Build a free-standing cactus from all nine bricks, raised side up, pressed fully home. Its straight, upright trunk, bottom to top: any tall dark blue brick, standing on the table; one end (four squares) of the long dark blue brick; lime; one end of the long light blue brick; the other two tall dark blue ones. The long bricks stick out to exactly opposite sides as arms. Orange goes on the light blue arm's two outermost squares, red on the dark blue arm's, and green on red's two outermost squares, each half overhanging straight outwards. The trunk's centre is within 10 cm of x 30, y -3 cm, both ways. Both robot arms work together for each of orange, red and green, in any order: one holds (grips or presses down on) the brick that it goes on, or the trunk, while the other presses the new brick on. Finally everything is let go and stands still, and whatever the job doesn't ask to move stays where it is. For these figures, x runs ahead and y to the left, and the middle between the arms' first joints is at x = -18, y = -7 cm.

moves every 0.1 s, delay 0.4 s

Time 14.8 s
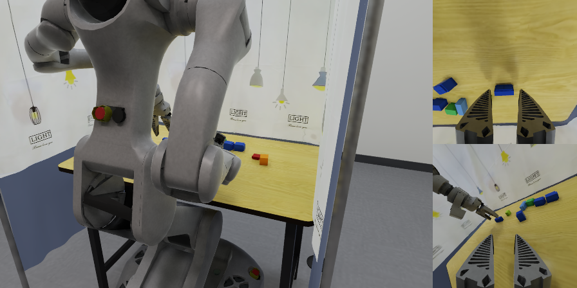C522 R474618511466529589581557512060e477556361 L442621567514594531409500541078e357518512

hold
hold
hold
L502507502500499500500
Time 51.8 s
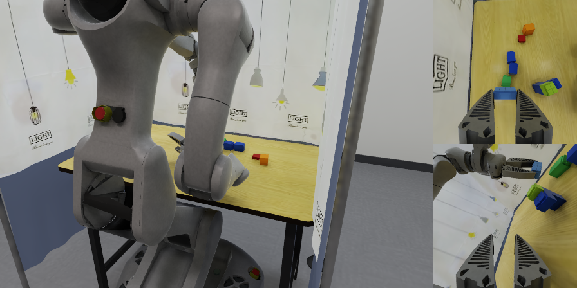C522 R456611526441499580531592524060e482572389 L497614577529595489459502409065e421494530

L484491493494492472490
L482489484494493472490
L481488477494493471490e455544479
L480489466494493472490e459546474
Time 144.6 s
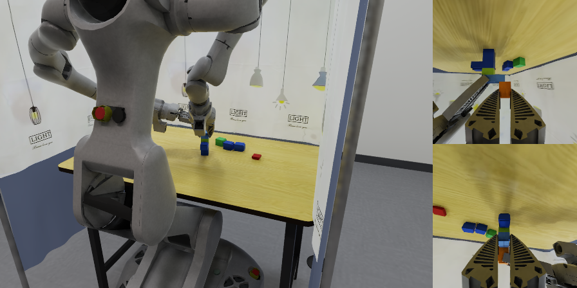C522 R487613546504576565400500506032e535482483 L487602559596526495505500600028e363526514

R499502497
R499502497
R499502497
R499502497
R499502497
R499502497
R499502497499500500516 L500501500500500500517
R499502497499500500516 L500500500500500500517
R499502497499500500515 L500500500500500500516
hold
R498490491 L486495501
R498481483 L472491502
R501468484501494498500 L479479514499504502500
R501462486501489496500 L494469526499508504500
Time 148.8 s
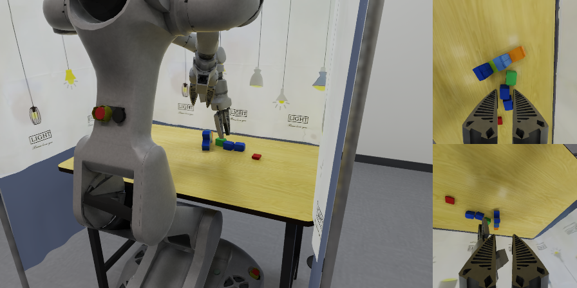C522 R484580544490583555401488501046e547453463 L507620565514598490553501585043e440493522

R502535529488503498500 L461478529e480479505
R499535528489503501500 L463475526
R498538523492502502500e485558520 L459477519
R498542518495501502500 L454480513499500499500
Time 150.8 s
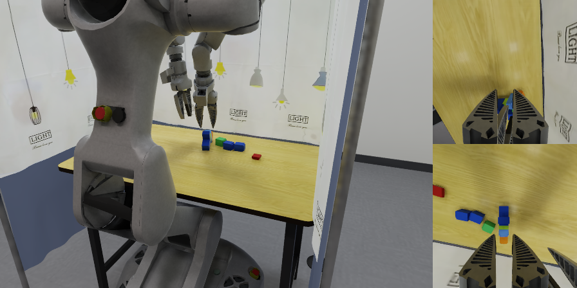C522 R489611571504596527401501511046e527493487 L464603582514599491553500585043e412473529

R500507502
R500514504
R499518505
R500520504
R500517503
R500514502e496521500
R501508501499499500460e499515499
R500505498499500501460
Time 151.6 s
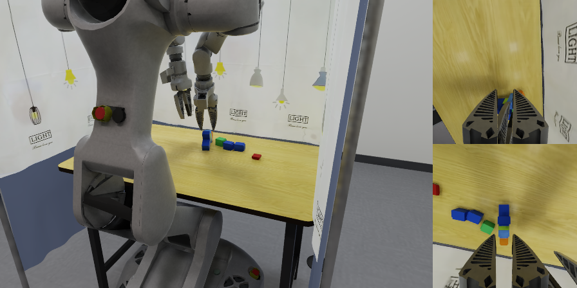C522 R489616573504596528401501512046e525497488 L464603582514598491553500585043e412473529

R500501500500500501470
R499501500500500500470
R499500500500500500470
hold
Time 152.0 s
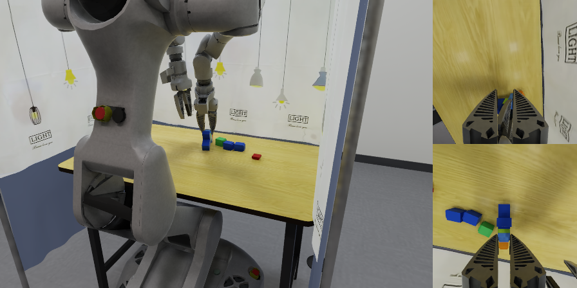C522 R489620574504596527401501511031e524503488 L464603582514598491553500585043e412473529

hold
hold
hold
R500487500
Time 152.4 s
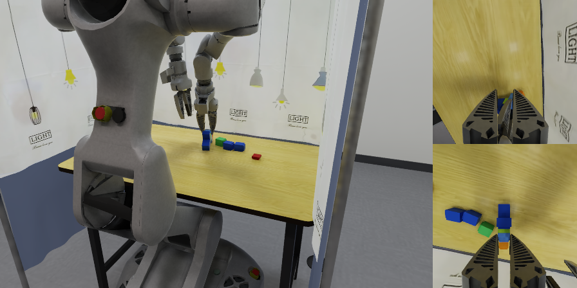C522 R489620574504596527401501511031e524503488 L464603582515598491553500585043e412473529

R500473500
R501466494501499501490
R504468486502498502490
R507474484506497502490
R509478486510496501490e541468481
R510478496517494500490e542474477
R506474507523494501490
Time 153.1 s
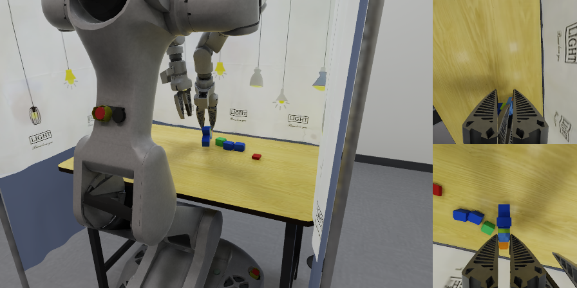C522 R489613571503596526400500509031e529496487 L464603582515598491553500585043e412473529

R503470517527496501490
R499467524528497502490
R496467526529498503490
R496470525529499504490
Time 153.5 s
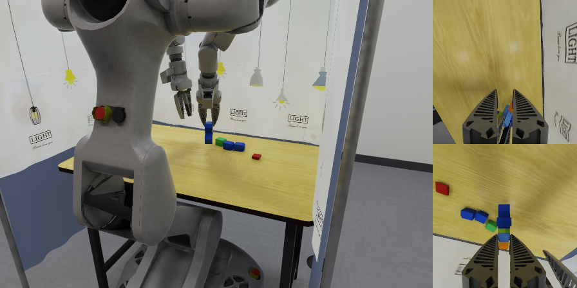C522 R491606566499590543400499501031e543485480 L464603582515598491553500585043e412473529

R492482516528499505490e506538500
R490490509527499505490e499549505
R484508493523497504490
R479519485521494503490
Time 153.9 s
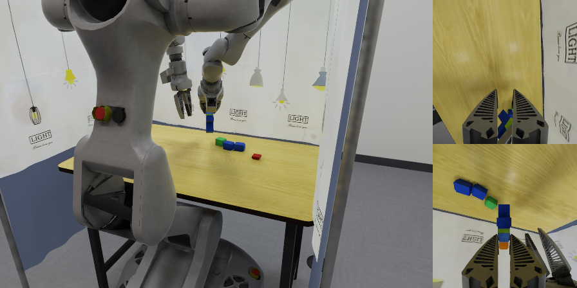C522 R491594576494566575400498494031e552485474 L464603582515598491553500585043e412473529

R471530475516491502490
R468536470513490500490
R475536476508493500490e498560480
R485535484503496500490e505552474
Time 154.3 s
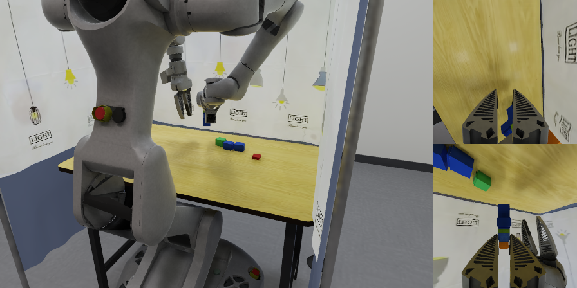C522 R488589579490537592401497490031e552500475 L464603582515598491553500585043e412473529

R501530493
R503521497
R500508501
Re502507494
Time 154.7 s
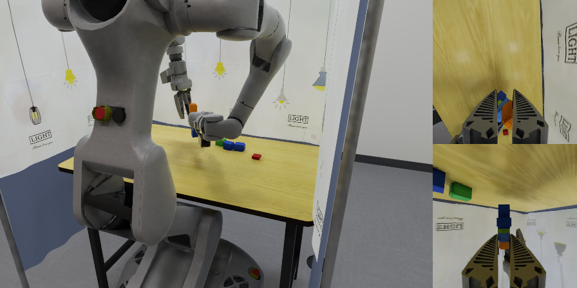C522 R475601569476517596403499476031e547525473 L464603582515598491553500585043e412473529

R499498502e503504495
hold
hold
R499498501
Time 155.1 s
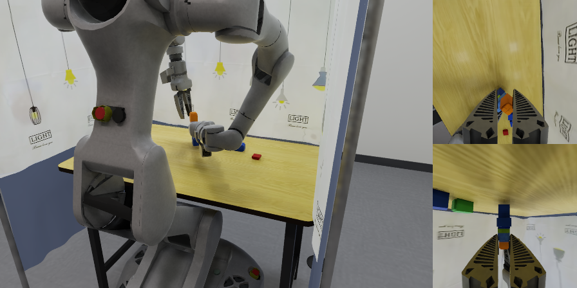C522 R476609567476518595403500476031e547533468 L464603582515598491553500585043e412473529

R499498501
R499498501
hold
hold
hold
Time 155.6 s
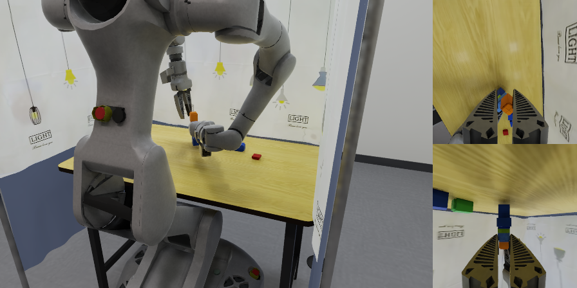C522 R476609567476518595403500476031e548534467 L464603582515598491553500585043e412473529

R501503500499500500490
R502506500498500500490
R503507501
R503506501
R503506501
R502505501
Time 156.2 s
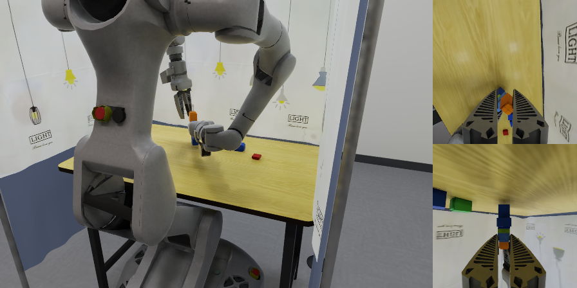C522 R475609567476518595403500475031e548534467 L464603582515598491553500585043e412473529

R502504501
R502503501e502505495
R502502501e503505495
R503503500
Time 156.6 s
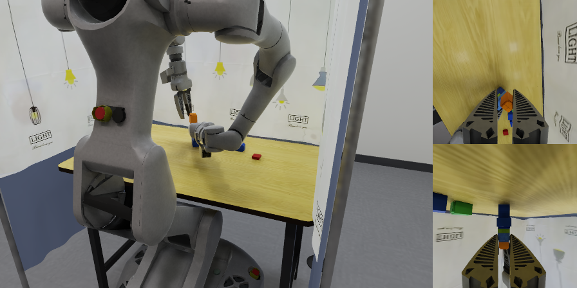C522 R475611567475519595403500475031e548535467 L464603582515598491553500585043e412473529

R501502499
R500502499
hold
hold
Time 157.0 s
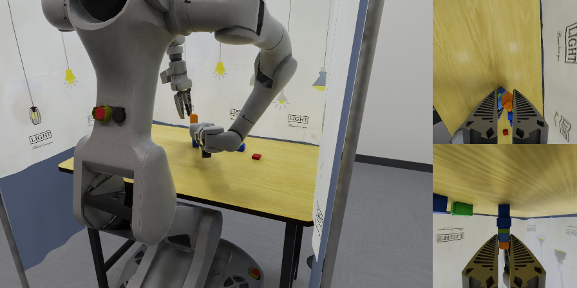C522 R476611568476519595403499476031e548536466 L464603582515598491553500585043e412473529

hold
R500501500 L490501497499505496516
R500500500 L479502493499509493516
L471505479498512487510
L472506466496513482500
R500500500500500500515 L480504454495510480500e444504494
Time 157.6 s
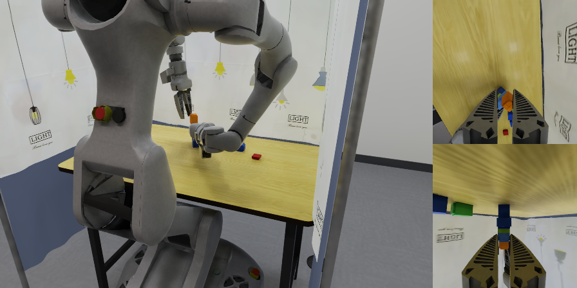C522 R476611568476519595403499476031e548536466 L464603582515598491553500585043e412473529

R500500500500500500515 L489502450495507479500e450507491
R500500500500500500514 L501496455496505481500
L504496462496502484500
R501485500 L505497473497500488500
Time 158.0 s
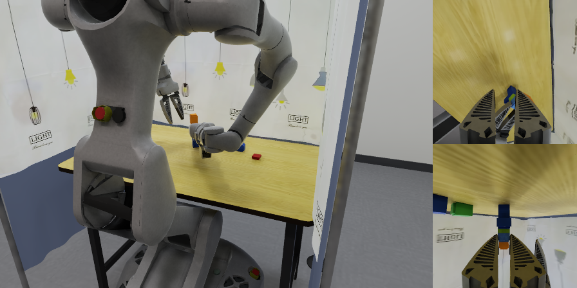C522 R476611568476519595403499476031e548536466 L453606572531594483566492575058e393474529

R500471500 L504498481498499491500
R507470506494507506500e515478501 L502499489499500496500
R513478510488513511500e513482499 L500501495
R524492513486519514500 L499500498
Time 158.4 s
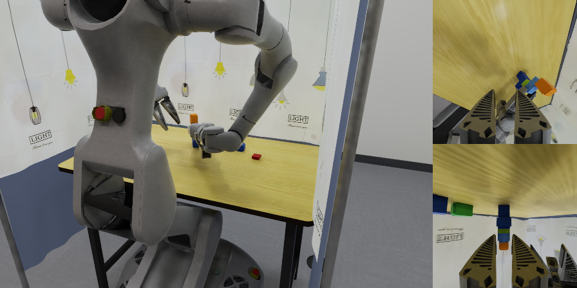C522 R476611567476519595403499476044e549535466 L452606555551583476566480572058e377477526

R530501516487522515500 L499500499e496503499
R534507515488524514500
R536510512488525514500 L498503498
R537511508488526514500 L498502498
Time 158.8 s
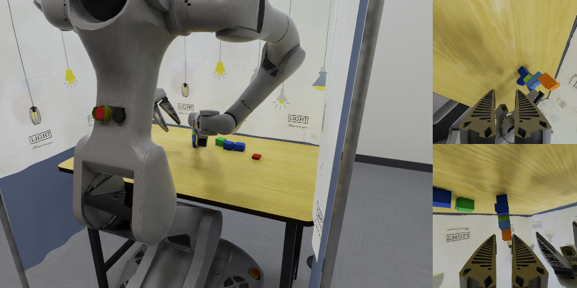C522 R479603569486529595402486490044e553529466 L453606552556579475564477573058e373479524

R538512505489526514500
R538513501490526514500
R537514498490526515500
R534514494489526515500
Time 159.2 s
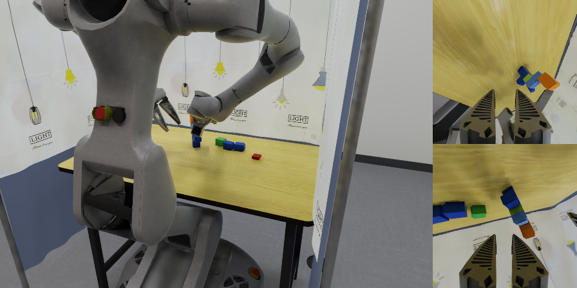C522 R492605575510545589409468527044e551531467 L453605552556579475565477573058e373479524

R532514491489526515500e490498509
R526513487489526516500e491495510
R522504491491525516500
R518504488491524517500
